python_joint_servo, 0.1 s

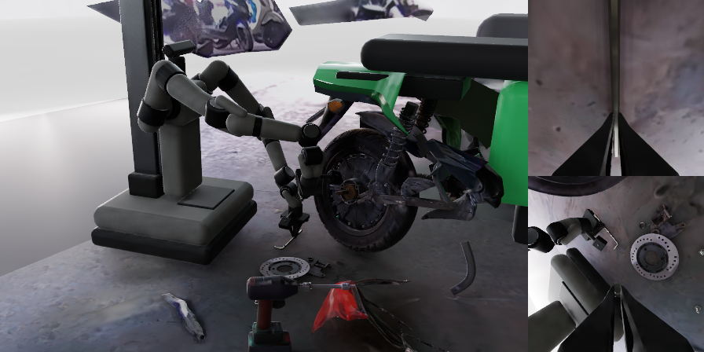R joints -66 15 -54 -46 24 71 -81, 496 -100 302, -29 53 -80, 46 -66 -60, 7. L joints -35 31 -74 -75 -18 30 -45, 386 163 15, 0 1 -100, -99 14 0, 6. Camera 927 -1647 956, -33 88 -34, 94 35 0
right.servo_j([-1.150, 0.262, -0.949, -0.807, 0.427, 1.235, -1.405])
right.gripper.move(0.007)
left.servo_j([-0.611, 0.549, -1.299, -1.316, -0.311, 0.521, -0.778])
left.gripper.move(0.006)

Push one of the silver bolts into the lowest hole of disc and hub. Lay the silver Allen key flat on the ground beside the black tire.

right.servo_j([-1.151, 0.269, -0.945, -0.817, 0.436, 1.233, -1.390])
right.gripper.move(0.000)
left.gripper.move(0.000)
